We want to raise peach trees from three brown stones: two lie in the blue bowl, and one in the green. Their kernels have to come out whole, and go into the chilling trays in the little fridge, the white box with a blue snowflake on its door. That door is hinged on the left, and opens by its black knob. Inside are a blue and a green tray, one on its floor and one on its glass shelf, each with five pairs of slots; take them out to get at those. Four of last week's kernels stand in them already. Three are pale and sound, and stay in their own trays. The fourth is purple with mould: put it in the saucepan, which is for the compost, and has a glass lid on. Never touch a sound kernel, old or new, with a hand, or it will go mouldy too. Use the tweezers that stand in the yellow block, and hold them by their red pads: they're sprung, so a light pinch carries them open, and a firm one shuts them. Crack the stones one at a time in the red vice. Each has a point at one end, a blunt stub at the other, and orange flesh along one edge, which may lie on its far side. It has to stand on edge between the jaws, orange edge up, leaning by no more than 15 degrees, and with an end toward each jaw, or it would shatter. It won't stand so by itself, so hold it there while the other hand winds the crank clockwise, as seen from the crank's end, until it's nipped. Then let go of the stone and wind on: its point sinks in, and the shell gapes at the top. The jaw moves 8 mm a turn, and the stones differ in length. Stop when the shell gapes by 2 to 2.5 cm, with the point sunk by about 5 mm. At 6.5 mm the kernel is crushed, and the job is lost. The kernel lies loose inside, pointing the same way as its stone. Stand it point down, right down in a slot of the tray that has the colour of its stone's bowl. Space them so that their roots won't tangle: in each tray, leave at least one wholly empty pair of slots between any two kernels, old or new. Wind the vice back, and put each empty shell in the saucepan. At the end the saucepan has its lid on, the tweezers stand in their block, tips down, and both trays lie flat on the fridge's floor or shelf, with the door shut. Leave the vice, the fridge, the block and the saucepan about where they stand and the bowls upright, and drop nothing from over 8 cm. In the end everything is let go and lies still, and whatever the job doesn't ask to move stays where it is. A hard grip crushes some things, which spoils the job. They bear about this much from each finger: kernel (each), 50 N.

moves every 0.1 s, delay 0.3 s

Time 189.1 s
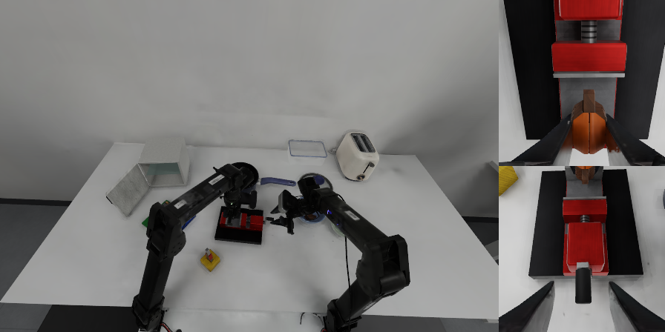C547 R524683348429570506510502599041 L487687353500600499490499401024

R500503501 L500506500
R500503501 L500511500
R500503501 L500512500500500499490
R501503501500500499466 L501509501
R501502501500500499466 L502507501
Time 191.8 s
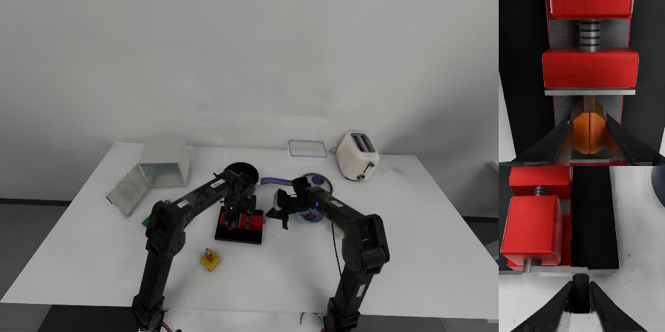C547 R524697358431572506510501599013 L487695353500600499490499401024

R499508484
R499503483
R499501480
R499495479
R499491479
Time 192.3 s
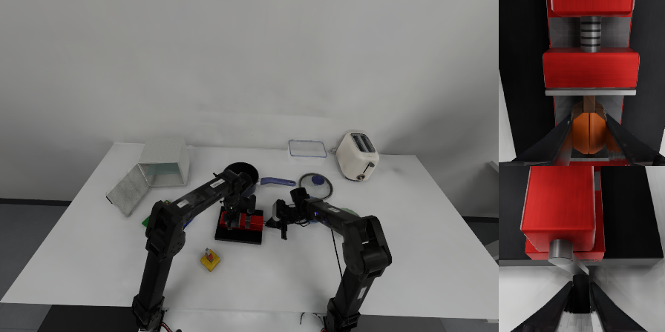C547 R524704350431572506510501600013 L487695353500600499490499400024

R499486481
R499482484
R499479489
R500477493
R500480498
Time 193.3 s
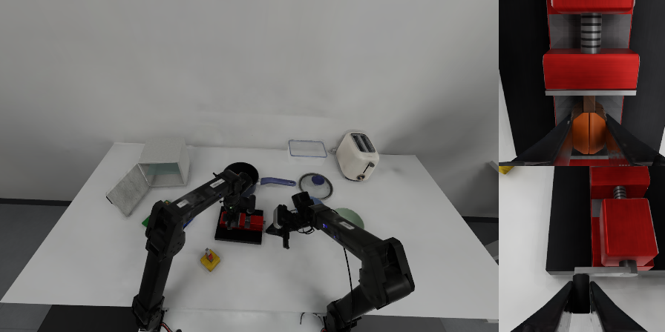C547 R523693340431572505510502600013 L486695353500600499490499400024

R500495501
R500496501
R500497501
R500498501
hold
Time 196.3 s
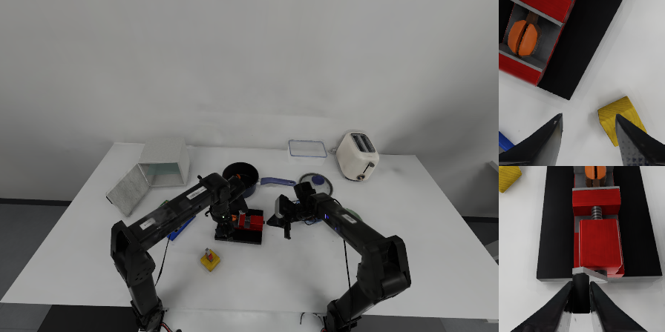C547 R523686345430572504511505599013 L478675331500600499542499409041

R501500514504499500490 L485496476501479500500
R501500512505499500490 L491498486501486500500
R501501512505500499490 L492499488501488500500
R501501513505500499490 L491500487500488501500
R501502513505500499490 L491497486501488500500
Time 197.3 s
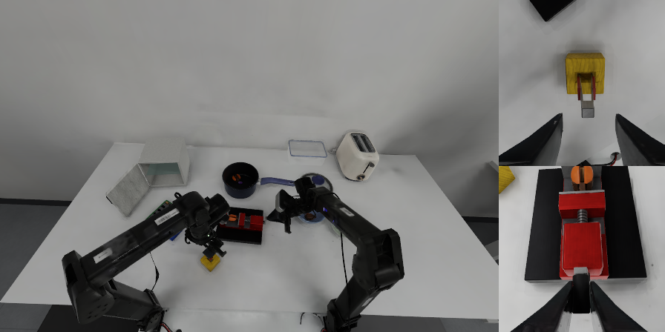C547 R524685350430571503511506599013 L468673314500600499577499436041

R501506512504499499490
R501507511504499498490
R501508512504499498490
R501508511504500498490
R501508509504499498490
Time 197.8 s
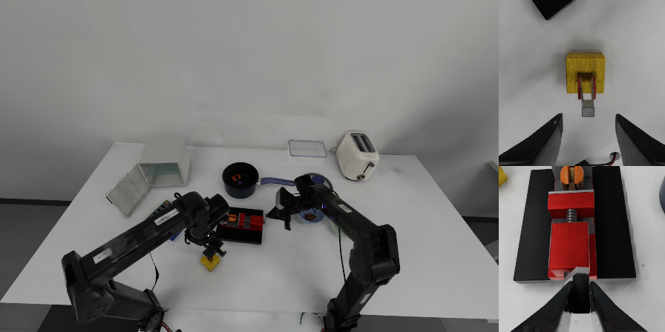C547 R524686353429570504511506599013 L468673314500600499577499436041

R501508509503499498490
R501508509503499498490
R501507507503499498490
R501506505503499498490
R501506505503499498490
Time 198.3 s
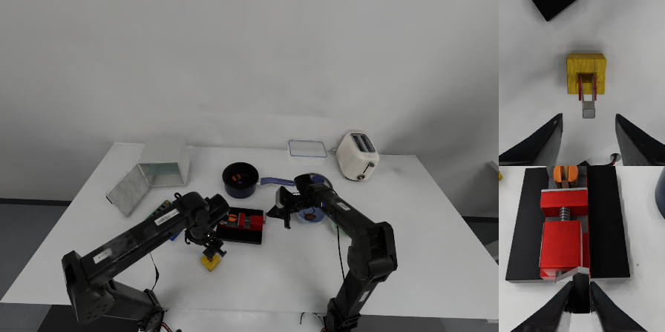C547 R524687355429570504511505599013 L468673315500600499577499436041

R501506505503500498490
R501505505503500498490
R500504503503500498490
R500503502
R500502502
hold
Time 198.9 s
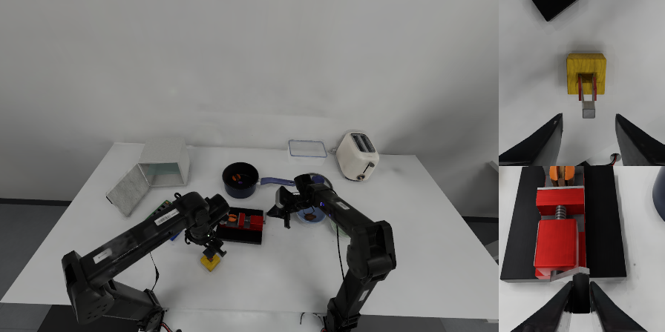C547 R524687356429570505510504599013 L468673315500600499577500436041

hold
hold
hold
hold
hold
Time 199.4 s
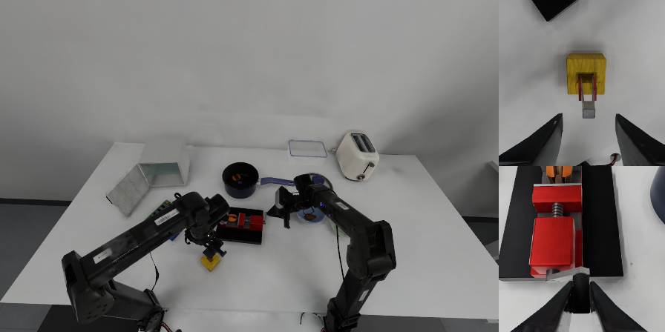C547 R524688356430571506510502599013 L468673315500600499577500436041

R500501500 L500513499
R500502501 L499525499
R500502501 L500519501
R500504503 L502515502
R500505503 L501517501
R500505502 L500514501
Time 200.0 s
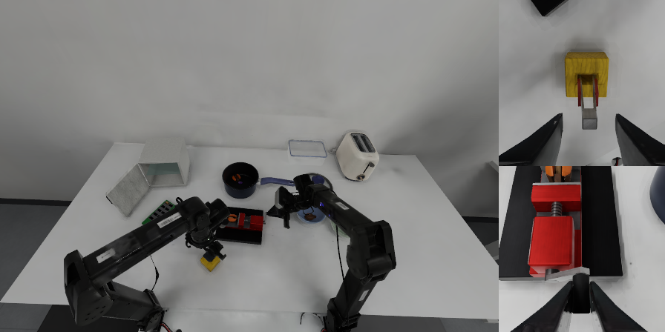C547 R524688356430571506510501599013 L467679314499600499577500436041

R500505502 L501510502
R500506503 L501511502
R500505502 L500508501
R500505501 L501502501
R500506501
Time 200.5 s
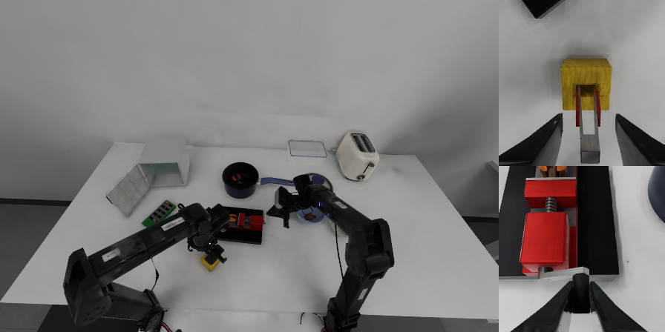C547 R524690358431572507511501599013 L467686314500600499577500436041

R500508501
R500509501
R500509501 L500500501500500500472
R500509500 L500500501500501500472
R500507500 L500500500500501500485
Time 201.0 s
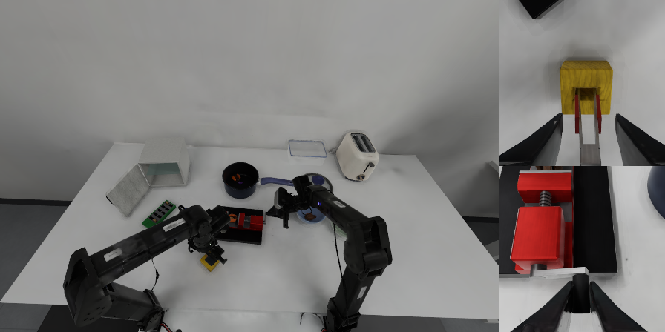C547 R524692359431572507511501599013 L468687314500600499577500436041

R500506499
R500505499
R500503499
R500503499 L500500500500500500506
R500502499
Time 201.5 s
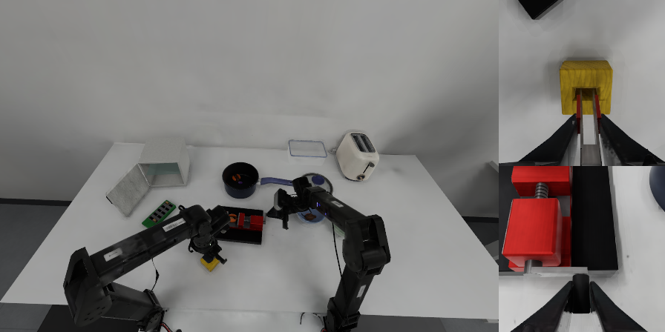C547 R524695359431572507511501599013 L468687314500600499577499436017

R500502499
hold
hold
hold
hold
hold
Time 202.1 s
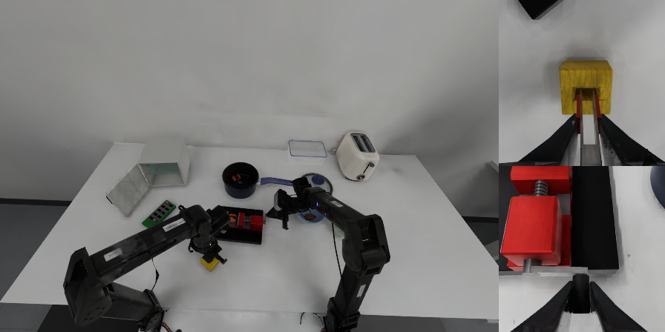C547 R524695359431572507511501599013 L468687314500600499577499436017

R500501499 L500486500
R500503499 L500473500
R500505499 L499466499
R500506498 L498466498
R500507497 L497478497
R500508497 L497491496
R500507496 L499495504497497499500
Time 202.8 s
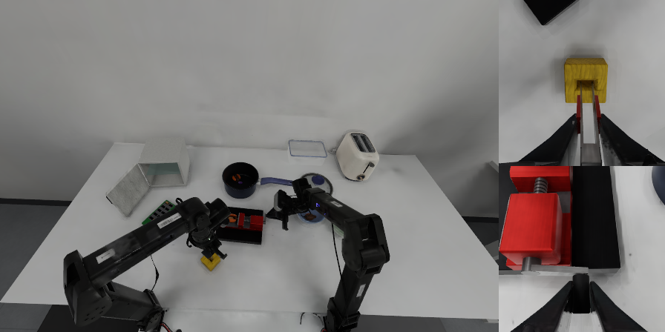C547 R524697359430571507511501599013 L468675315502600501577499436017

R500507496 L501493512497494496500
R500507495 L504490522496491491500
R500507494 L507487528495489488500
R500505495 L505491519496493491500
R500505495 L506493519495493491500
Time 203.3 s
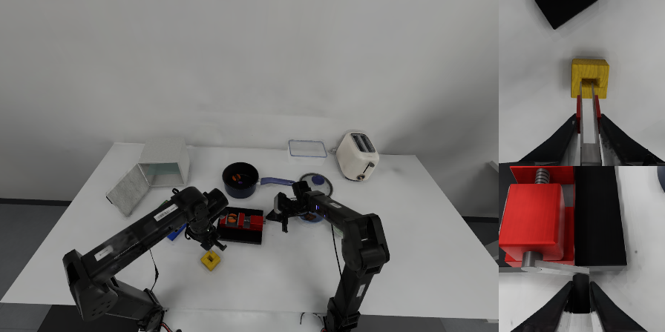C547 R524699357429570507510501599013 L468670320506600498581494442017

R499506493 L508492525495491488500
R500506494 L505495519496493491500
R500506493498500498490 L507497520496493490500
R499507491498500498490 L509497528495490487500
R499507491497500498490 L509501533495488486500
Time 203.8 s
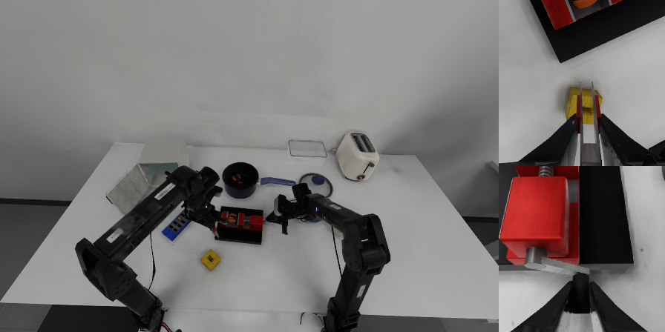C547 R524701357429570507510500599013 L470666332521598495587479456017

R500506491497500498490 L509503529496490488500
R500506491497500498490 L509503523497492490500
R499506491496500498490 L506501513498495493500
R499506491496500498490 L506501510498496494500
R500506491496500498490 L506501511498496494500
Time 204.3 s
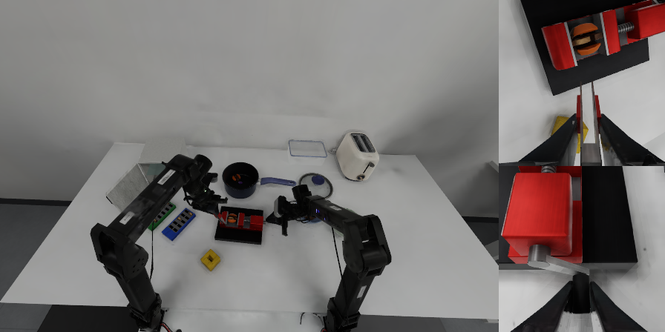C547 R524701356428569509510498599013 L473667346538592493588462471017

R500505492496500498490 L505502512498496494500
R500505491495500498490 L504501510498496495500
R500506491495500498490 L504501509498497495500
R499505491495500498490 L505501508498497495500
R500505492496500498490 L504501508499497496500
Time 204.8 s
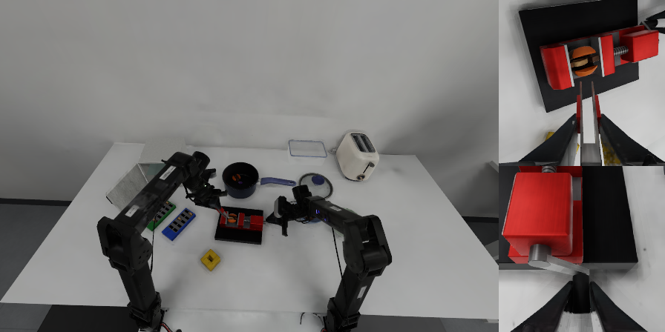C547 R524701356428569509510498599013 L475668350544590494587456478017

R501505494496500498490 L505501508499497496500
R502504495497501498490 L504500506499498496500
R502504496497501498490 L503500503487478498500
R502503497 L503500501476458500500
R502502498 L503500500469447501500
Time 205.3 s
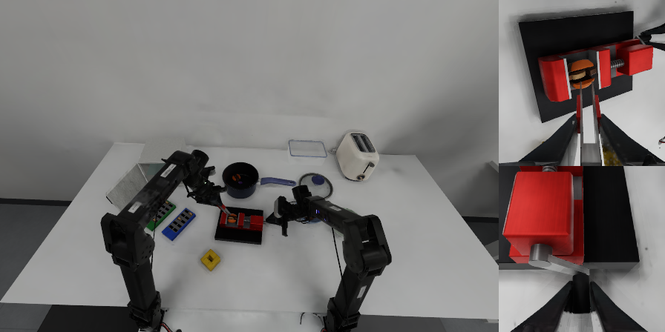C547 R524702355428569508511500599013 L475669354548587494586452482017

R502501499 L502500500467444501500
L502500500467442501500
L501501499466442501500
L501501499466442501500
L501500499466442501500
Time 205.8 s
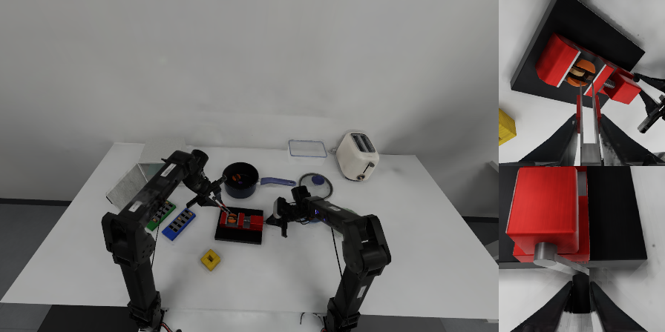C547 R524702354430571507511502599013 L476668354549587495569465564017

L501500499478463501500
L500500498490483500500
L500500498496495500500
hold
hold
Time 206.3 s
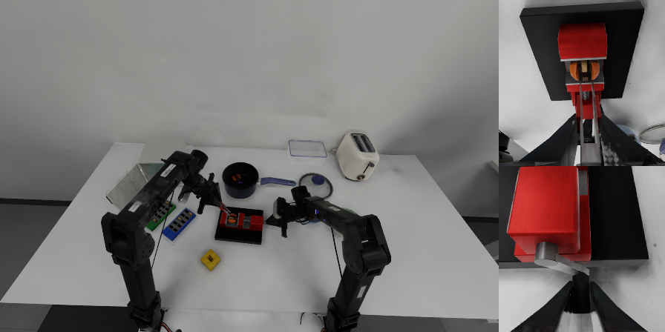C547 R524703354430571507511502599013 L476668354550587495512499599017

L500501498
L500501498
hold
hold
hold
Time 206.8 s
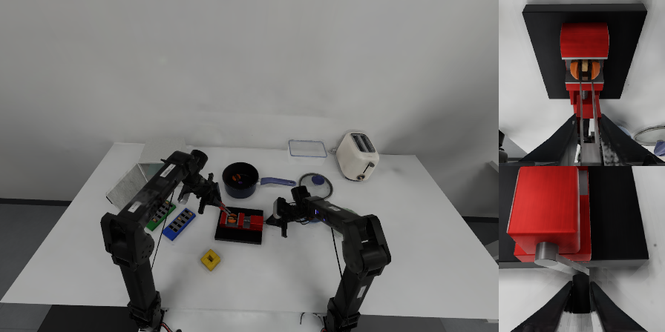C547 R524703354430571507511502599013 L476668354550586495510500599017

hold
L499506500
L499511500
L499509501
L500503501
L500502501
L499505500
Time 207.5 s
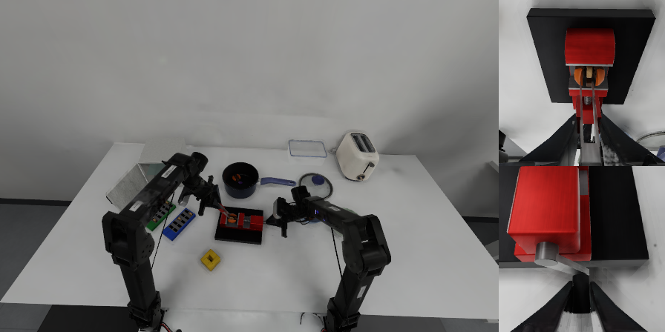C547 R524703354430571507511501599013 L476671354550586493510502600017

L499506501
L499506501
L499506501
L499507500
L499506500
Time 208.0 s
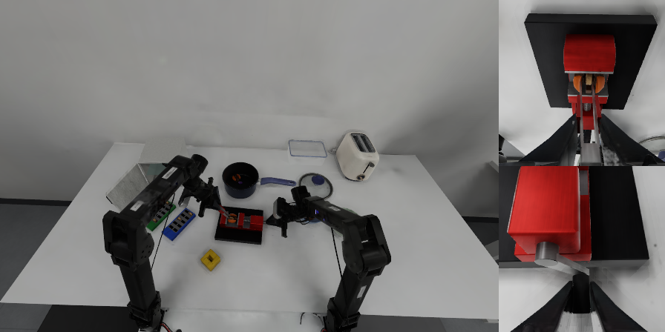C547 R524703354430571506511501599013 L475674354550586494509502600017

L499503500
hold
hold
hold
L499500499501501500490
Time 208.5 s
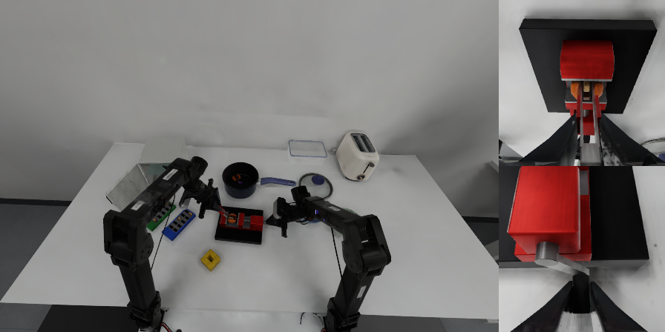C547 R524703354430571506511501599013 L475676354550586494509502600017

hold
L500500500500500500492
L500500500500500500492
L500500500500500500492
hold
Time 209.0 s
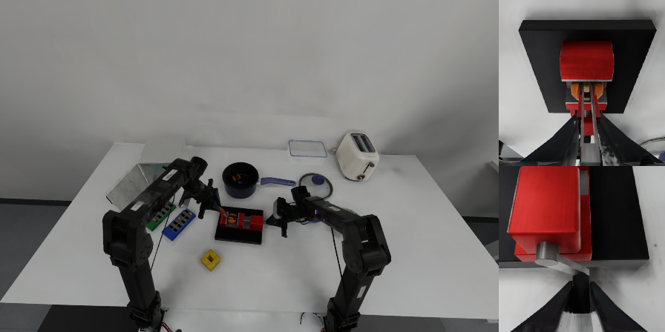C547 R524703354430571506511501599013 L475676354550586494510501599015

hold
L500495500
L500490500
L500486500
L500486500
L500483500
L500479500
L500487499
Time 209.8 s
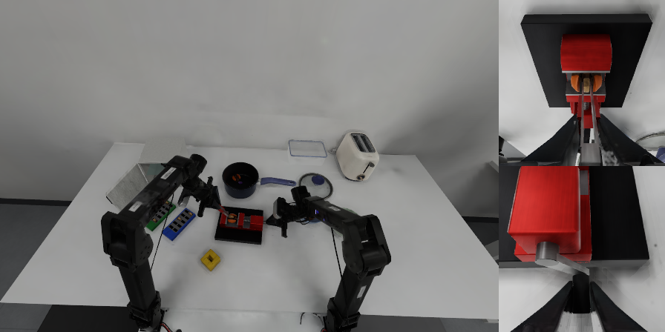C547 R524703354430571506511501599013 L475671354550586495510500599015

L500496498
hold
hold
hold
hold
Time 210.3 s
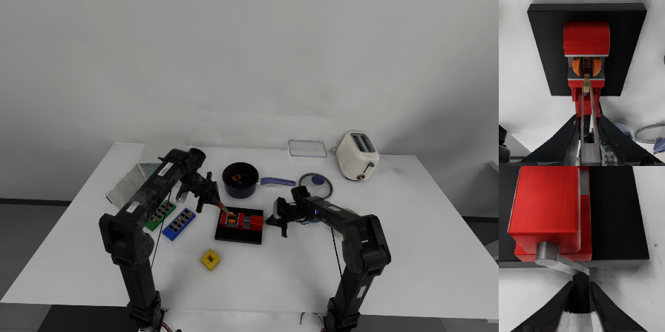C547 R524703354430571506511501599013 L475666354550586495510500599016

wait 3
R500497504
R500493509
R501484513
R501474518503500500490
R501466514504500501490
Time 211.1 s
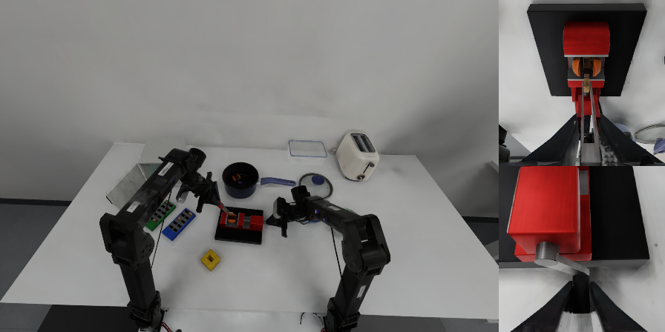C547 R524703354430571504510505599013 L475666354550586494510500599016

R500465503
R499468492
R498471484
R498480477
R497488474
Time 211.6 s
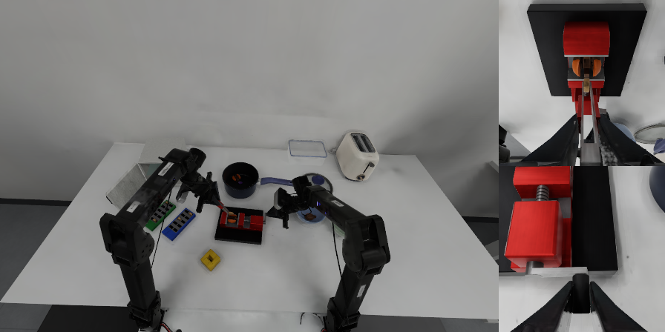C547 R524691358430572507510501599013 L475666354550586494510500599016

R497498473
R497505475
R498513483504500499490
R498515491506500499490
R499518497505501500490
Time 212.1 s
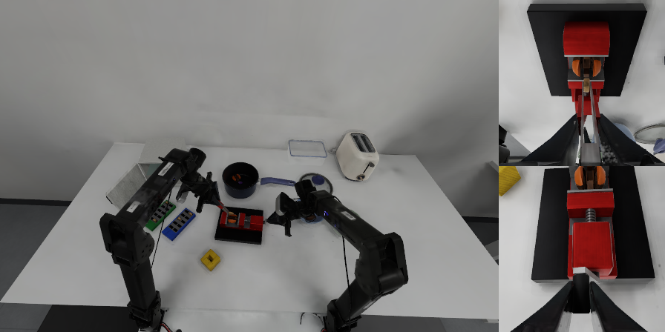C547 R523687343429571502510507599013 L475666354550586494510500599016

R499522500504501500490
R499523508503500500490
R500523514
R501518521
R501513525
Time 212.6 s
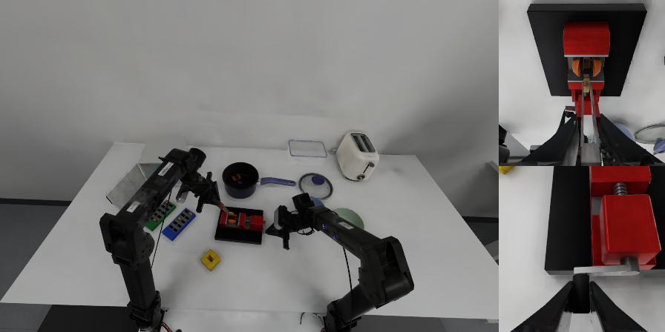C547 R523698340430571505510503599013 L475666354550586494510500599016

R502505529
R502498532503500500490
R502489531504500500490
R502481531506500499490
R502472526506500500490
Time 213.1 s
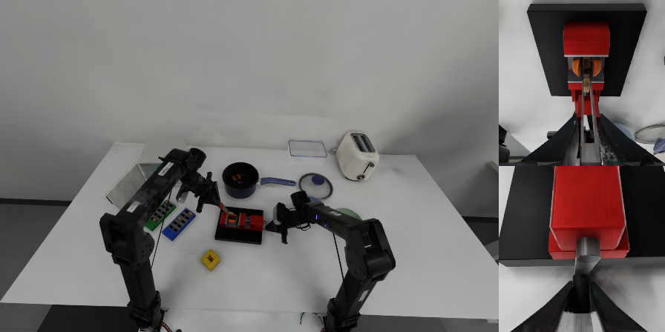C547 R524704349429571502510507599013 L475666354550586494510500599016

R501466519505500501490
R500466504 L491497492503502508490
R499466495 L483495485505503516490
R498471485 L477492480507505521490
R498477479 L476493480506505521490
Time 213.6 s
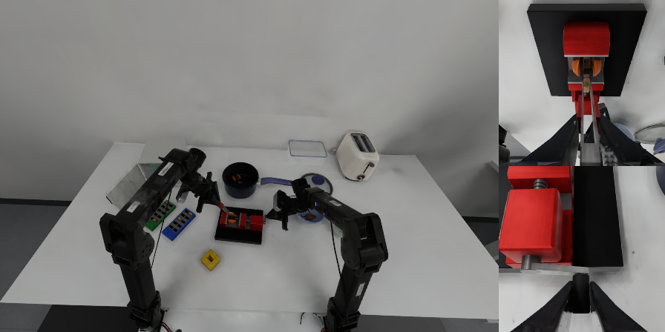C547 R524695359431572506510502599013 L474666354548587495510500599016

R497487474 L474497484506505522490
R497495472 L472500487507506522490
R497505474 L470504492507506522490
R497511480 L468505495507505522490
R498515491506501499490 L467507498507505522490
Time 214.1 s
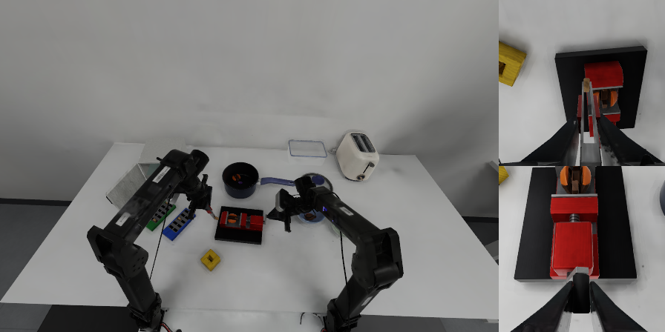C547 R523685348429571504510504599013 L464663346517598503519494598016

R498517495506501500490 L467506500507506522490
R499516499504501500490 L467506502508506522490
R499512502 L467506502508506522490
R499505502 L468506502508506522490
R499501502 L468505502508506522490
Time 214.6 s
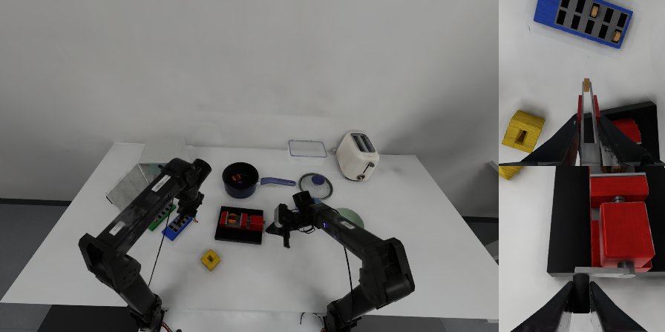C547 R523694340430571505510502600013 L450667344485598513529492595016

R499499502 L468505503508506522490
R499499502 L468504504509506522490
R499499501501500500528 L472505508509506522490
R499498501501500500528 L475506511509506522490
R497496503502499502521 L479508516508506522490
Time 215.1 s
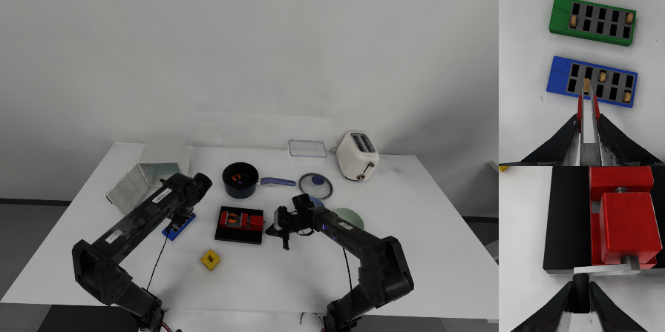C547 R523696340430571506510502599013 L435671344455586525540494591016

R494492507505498504500 L482509519509506522490
R497477505504498504500 L487510520508505520490
R501467503503498503500 L491508518507504517490
R503465500 L493506515506504515490
R502479497 L495502509505503510490
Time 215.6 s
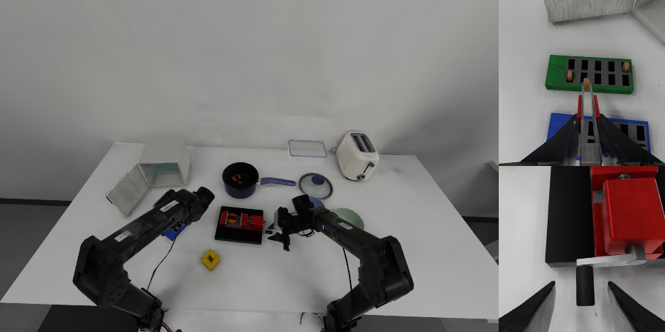C547 R524696340431572505511504599040 L426678350434564539549499587016

R502484497 L497503505503501505490
R502483498 L498505503502500503490
R502481499 L497506502
R501484499 L497505501
R501488499 L498503501
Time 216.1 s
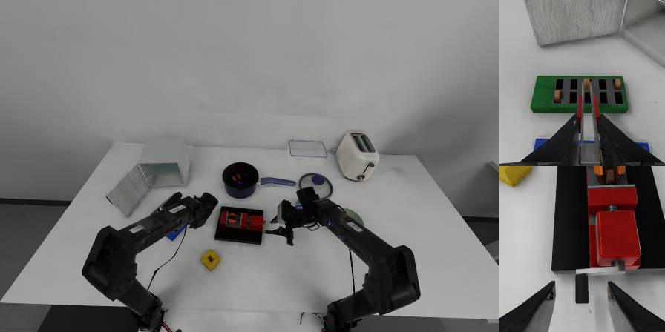C547 R525684340431572506511503599040 L425682354428554544552500585016

R501489499 L498503501
R501489499 L498502501
R500488499 L498502501
R500489499 L498502501
R500491499 L497501501
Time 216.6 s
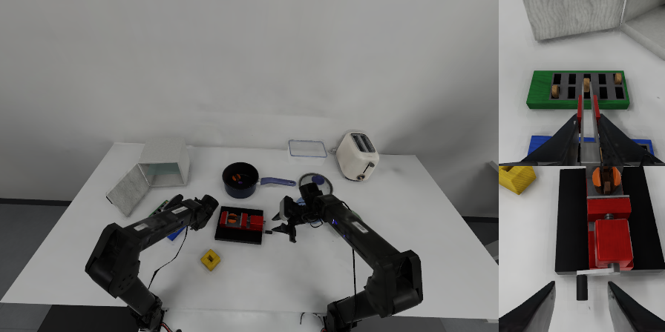C547 R526680340431572506511503599040 L425685354428554544552500585016

R499494500 L497499501
R499495500 L497498500
R499496500 L498498500
R499497500 L498498500
R499497500 L498497500
